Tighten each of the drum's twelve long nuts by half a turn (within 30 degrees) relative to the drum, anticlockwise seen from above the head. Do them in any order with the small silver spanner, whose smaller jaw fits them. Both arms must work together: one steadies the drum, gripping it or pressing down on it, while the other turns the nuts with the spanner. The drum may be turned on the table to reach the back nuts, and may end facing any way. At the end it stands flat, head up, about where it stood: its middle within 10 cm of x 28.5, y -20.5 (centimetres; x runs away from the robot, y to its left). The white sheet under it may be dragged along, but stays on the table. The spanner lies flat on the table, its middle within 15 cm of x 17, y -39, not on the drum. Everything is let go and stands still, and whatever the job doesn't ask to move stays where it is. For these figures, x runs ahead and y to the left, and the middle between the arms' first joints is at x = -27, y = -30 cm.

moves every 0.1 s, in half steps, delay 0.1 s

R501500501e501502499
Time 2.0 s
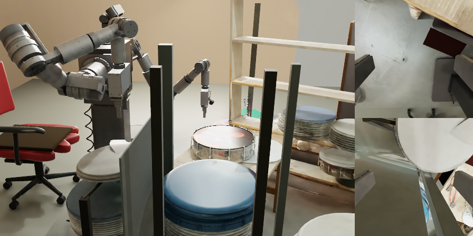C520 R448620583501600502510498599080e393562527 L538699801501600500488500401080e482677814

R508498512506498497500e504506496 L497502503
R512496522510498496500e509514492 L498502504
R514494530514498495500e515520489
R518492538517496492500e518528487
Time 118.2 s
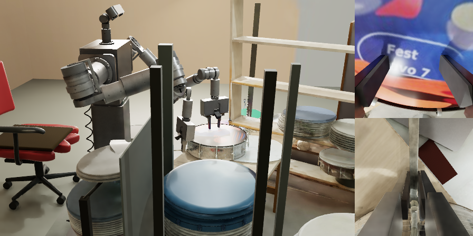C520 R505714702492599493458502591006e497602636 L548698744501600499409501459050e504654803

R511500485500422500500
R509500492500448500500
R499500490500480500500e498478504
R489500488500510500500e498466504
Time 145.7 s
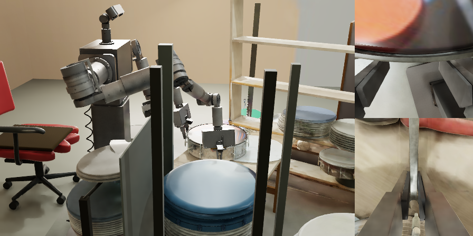C520 R548714667506598482400505492006e498597630 L510707736523597491466499406050e474684800

L499504501e479510486
L496502496
hold
L500500500500500500530
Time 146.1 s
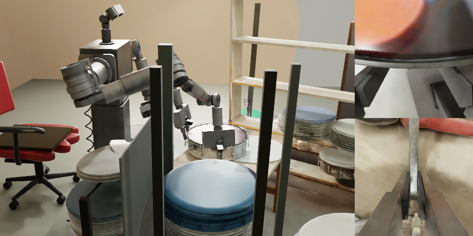C520 R548714667506598482400505492006e498597630 L511708736524597491466500406050e471686799

L500500500500500500530
L500500500500500500511
L500500500500500500510
L500500500500500500510
L500500500500500500510
L500500500500500500510
L500500500500500500510
L500500500500500500510
L500498500501500499510
L499496499504500499510
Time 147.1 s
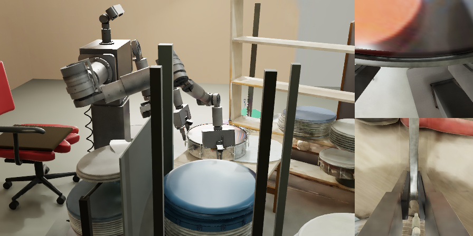C520 R548714667506598482400505492006e498597630 L511708736524597491466500406069e471686799

L500494503506502497510e486506475
L501492504504506496510e481508476
R485500492497510500500 L502494509503512500511
R471500486493520498500 L509494522504520499510
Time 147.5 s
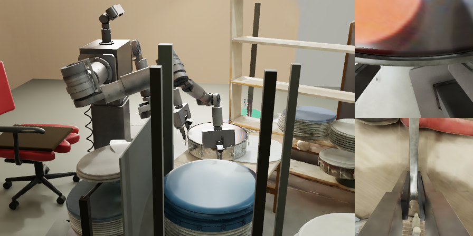C520 R547714667506598482400505493006e498597630 L511707736526596493464503407069e469686796

R445496493492534500500 L518494535504530499510
R419496503492548500500e497484508 L523496541503534500510e501500537
R404498525494560500500e497488508 L533496548504538499510e502498541
R393500545501570501500 L533496548501538501510
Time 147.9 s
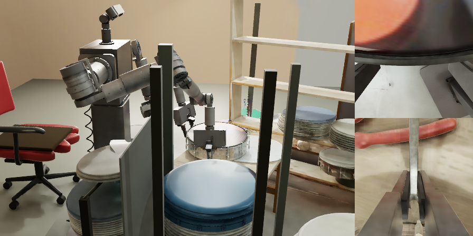C520 R534714667500597475404506526006e498593632 L515707743524597490444505417069e472685804

R395498563504574499500 L545494553504544502510
R397498574504576499500 L555494555504546502510
R409500585506574497500 L564492550503548500510
R422502592507572493500 L571492549503548500510e542456562
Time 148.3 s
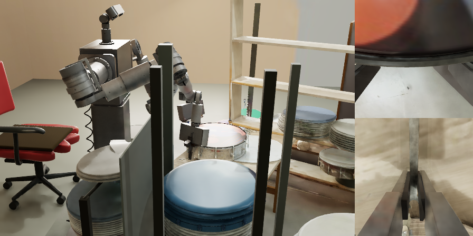C520 R512714681488598482436506576006e497592635 L524706753517597484419504442069e478680818

R439504587509562492500 L576494542503548500510e546452548
R452504584510554491500 L577492535503548500510
R470502562506538492500 L579492528506548500510
R480502540503522494500 L580490520504548502510
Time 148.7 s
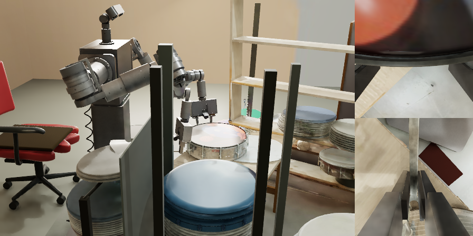C520 R501714699490599494478504597006e497595636 L539706760508598480403504478069e488669828

R488504522503512497500 L576490510503546500510
R494502505 L573492504503542500510
L567496496501538501510
L561496490501536501510
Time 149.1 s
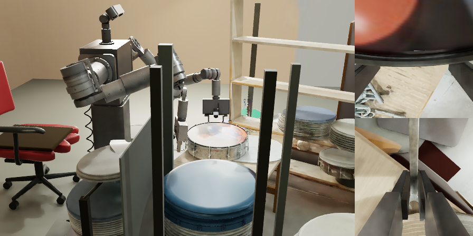C520 R499714703491600496485503599006e497598637 L554705762500598480401502512069e499657828

L550504490499530501510
L543506488497526503510
L530512492496520504510
L523512493496514504510
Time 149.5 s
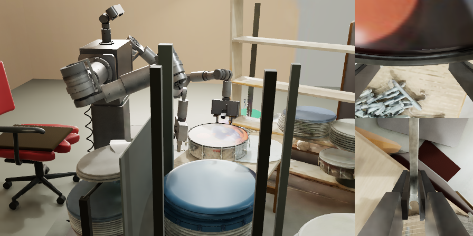C520 R499714703491600496485503599006e497598636 L564707760494598479406502534069e506649822

L511510498497508503510
L504504499499502501510
L500504500500500500510
L500502500500500500510
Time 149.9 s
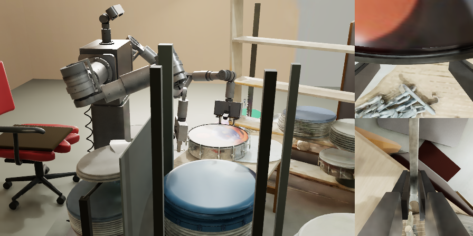C520 R499714703491600496485503599006e497598636 L567708759492597477408502540069e507647820

L500500500500500500510
L500500500500500500510
L500500500500500500481
L499500501500500500481
L500500500500500500492
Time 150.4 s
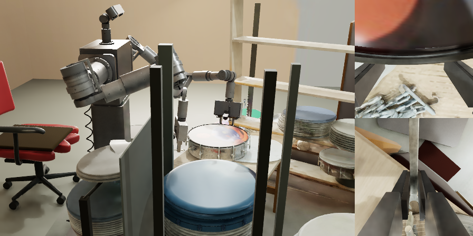C520 R499714703491600496485503599006e497598636 L567708759492597476408502540056e507647820

hold
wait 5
L503490506503500500500
L505480512
L508466515504500499500
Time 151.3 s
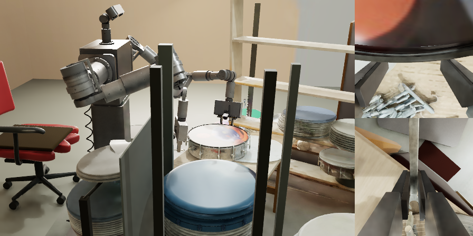C520 R499714703491600496485503599006e497598636 L567707759491597477408501540052e508646820

L508458515507500496500
L509454510507500496500
L505456509507500496500
L500460503507494496500
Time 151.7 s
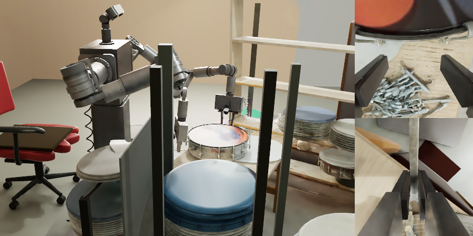C520 R499714703491600496485503599006e497598636 L567700762492598482408500540052e510642820

L493468498506490497500
L474484486507476499500
R503500500 L456496475508462500500
R504500499 L445502460508456500500
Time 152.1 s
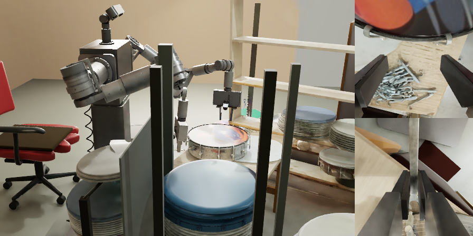C520 R499714703491600496485503599006e497598636 L564693761496599488403499524052e510642819

R506500497 L444502450510448499500
R509500498 L449508444510448499500
R509500498 L455512441510450499500
R509500498 L465516446507456502500
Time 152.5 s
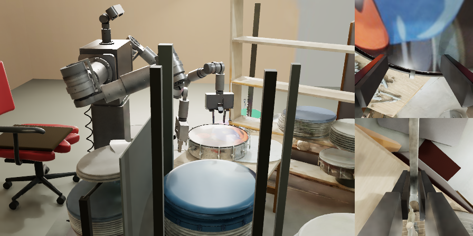C520 R500714702491600496485502599006e497598636 L554694752500600495402500483052e507649811

R509500498 L471520450507464502500
R504500499 L483516467504478502500e487520455
R501500499 L491512481501492501500e490514474
R501500499 L495508491
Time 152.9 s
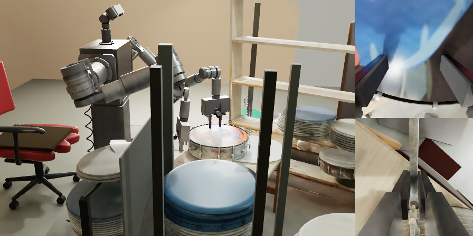C520 R502714702491600496485502599006e497599636 L549697744501600499408500461052e505653801

Re498492507 L497502497
Re498492507
hold
hold
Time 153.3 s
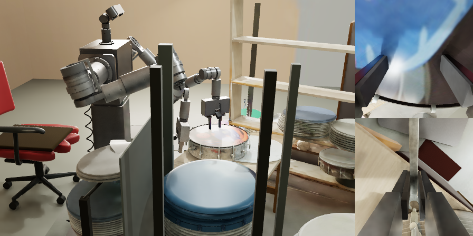C520 R501715702490599496485502599006e497598636 L549697743500600500408500460052e504654800

hold
L500500500500498500493
L500502500500498500493
hold
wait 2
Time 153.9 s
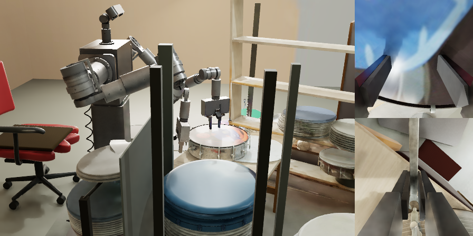C520 R501715702490599496485502599006e497598636 L549698743500600500409500459046e504654800

hold
L500504500
L500506500
L499504501
L497504503
L497502503
L494502503
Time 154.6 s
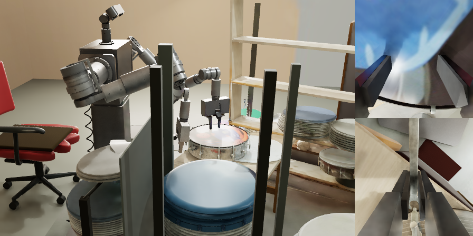C520 R501715702490599496485502599006e497598636 L549698743501600500409501459045e504655800

L494504503
L496504501
L496502501
hold
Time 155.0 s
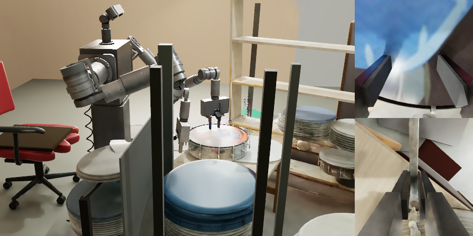C520 R501715702490599496485502599006e497598636 L548698743501600499409501459045e504655800

L497504500
L499504501
hold
hold
L497504500
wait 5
R501500499
R504500499500498500500
R506500497
R506500497 L499504501
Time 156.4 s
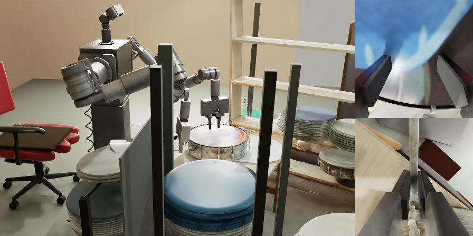C520 R502714702490599496484502599006e497598636 L548698743501600499409501460045e504655800

R506502500500510500500
R505500506500520500500
R508500509500526500500
R509500510500530500500 L497504500
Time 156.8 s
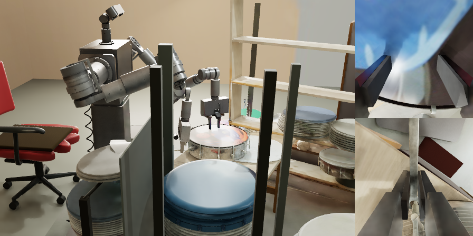C520 R503714702490599497494503600006e497598636 L548698743501600499409501460045e504655800

R510500508500530500500 L497504500
R512500508500528500500
R512500505500520500500
R510502502500514500500
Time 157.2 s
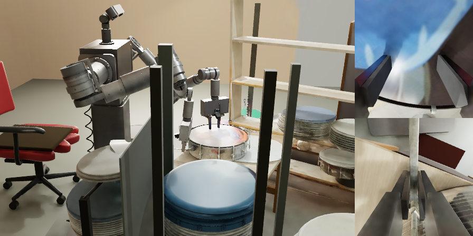C520 R505714704489599499516503599006e497599636 L548698743501600499409501459045e504655800

R508500500500508500500
R503500500
hold
hold
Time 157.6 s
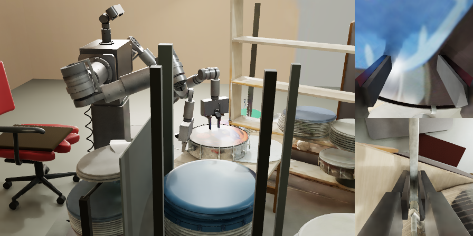C520 R505715704489599499521503598006e497600636 L548698743501600499409501459045e504655800

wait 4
R499500496500478500500
R498500491500458500500
R499500484500430500500
R504500478500404500500
R510500478500400500500 L499502501
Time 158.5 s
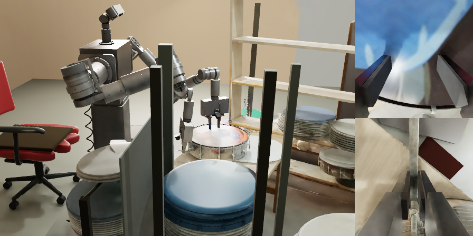C520 R505715701490599494476503597006e497601636 L548698743501600499409501459045e504655800

R512500478501400501500
R511500485501426501500 L499504501
R509500492500450500500e498484504 L497504500
R502500493500480500500e498476507
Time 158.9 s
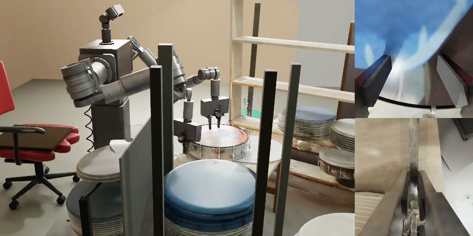C520 R508715697495599490422502562006e497601636 L548698743501600499409501459045e504655800

R498498491499506499500
R492498491499522499500
R483500493500536500500
R480500502500550500500e499480501
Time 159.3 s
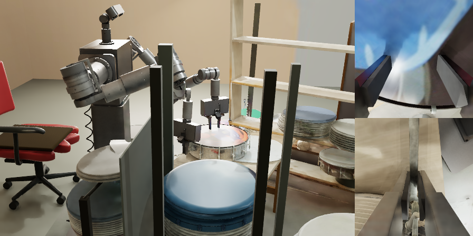C520 R506715696495599491427502568006e497598636 L548698743501600499409501459045e504655800

R478498509500560500500e497482506 L499504501
R485498516500564500500 L499504501
R488500522500566500500 L499504501
R496500522500560500500 L499504501
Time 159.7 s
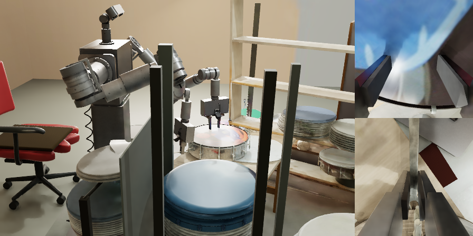C520 R503714698491599494467503594006e497596636 L548698743501600499409501459045e504655800

R503500521500554500500 L499502501
R506500516500542500500 L497504503
R506500513500532500500 L497504500
R509502510500530500500
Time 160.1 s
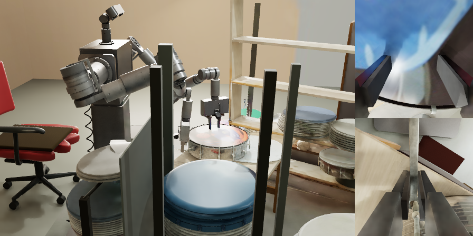C520 R504714703490599498504503600006e497597636 L548698743501600499409501459045e504655800

R512502508500528500500 L499504501
R511500503500522500500 L499504501
R508500500500514500500
R507500499500506500500 L497502503
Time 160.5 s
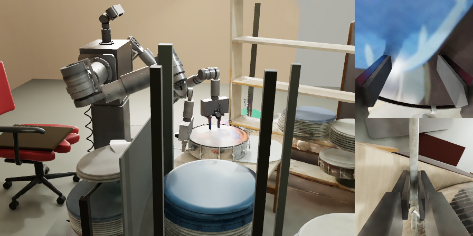C520 R505714704489599500522503597006e497599636 L548698743501600499409501459045e504655800

hold
hold
L497504500
L497504500
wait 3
R499500496500478500500
R496500493500458500500
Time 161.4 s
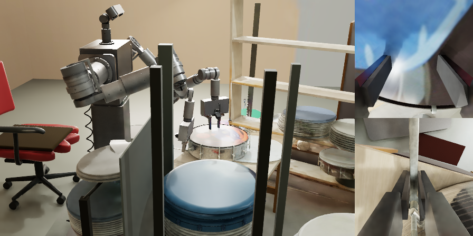C520 R505715704489599500520503598006e497599636 L548698743501600499409501459045e504655800

R498500486500428500500
R501500477500400500500
R507500478500396500500
R511500479500398500500
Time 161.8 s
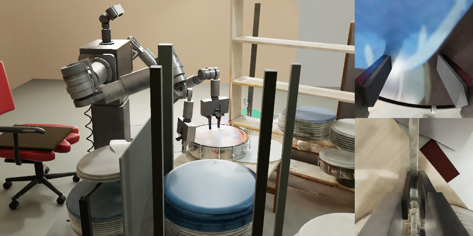C520 R506715700492599493458503591006e497600636 L548698743501600499409501459045e504655800

R511500485501424501500 L499504501
R508500490501448501500e498486504
R502500493500480500500e497478508 L497504500
R498500491499506499500 L499504501
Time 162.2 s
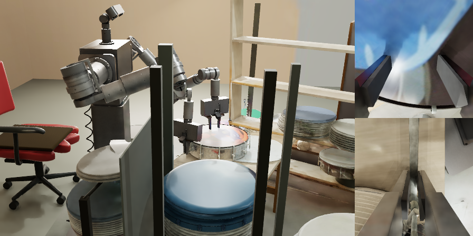C520 R508715697495599491419501559006e497599635 L548698743501600499409501459045e504655800

R489500494499522499500
R483498493500536500500 L497502500
R477500502500548500500 L499502501
R477500510500560500500e497486508 L499504501
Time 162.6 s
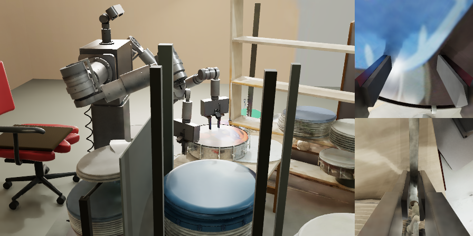C520 R506715696494599492434502575006e497597635 L548698743501600499409501459045e504655800

R481498520500564500500e497496508 L497504500
R489498524499566501500
R493500525501560501500 L499504501
R499500523500554500500
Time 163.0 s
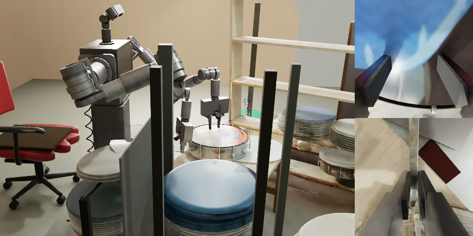C520 R503714700491599495478503598006e497596636 L548698743501600499409501459045e504655800

R506500516500542500500
R506502513501532501500 L499502501
R508502509500530500500
R511500509500530500500 L497504500
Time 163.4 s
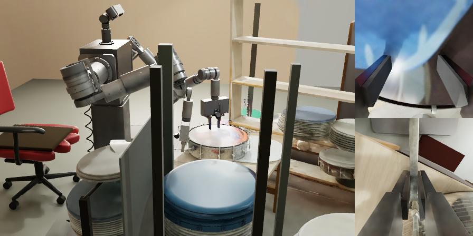C520 R504714703490599499510502600006e497598636 L548698743501600499409501459045e504655800

R510500505500520500500 L497504500
R510500502500512500500 L497504503
R506500500500506500500
hold
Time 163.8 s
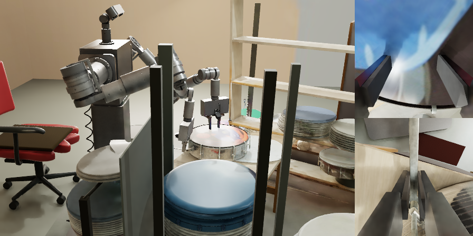C520 R506714704489599500523503597006e497599636 L548698743501600499409501459045e504655800

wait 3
L499502501
hold
L497504500
R497500497500480500500 L497504500
R496500493500458500500
R499500484500426500500
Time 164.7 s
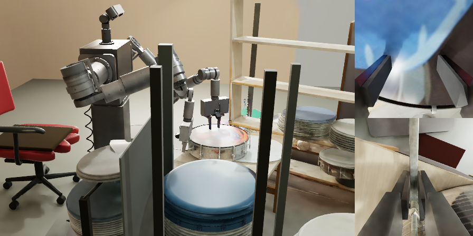C520 R505714703489599499512503599006e497599636 L548698743501600499409501459045e504655800

R501500477500402500500 L499504501
R507500478500398500500
R511500479500396500500 L497504500
R511500485500424500500
